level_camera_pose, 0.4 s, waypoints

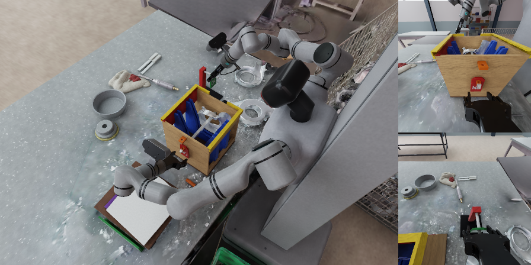R 69 904 926, -35 88 31, 64 -1 77, 58. L -82 970 526, 45 65 62, 81 0 -59, 57. Camera 1090, 0 83 56, 100 0 0
R517726481465588531564499577058 L480743382545565562581500441057

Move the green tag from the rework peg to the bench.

R517726481465588531564498577053
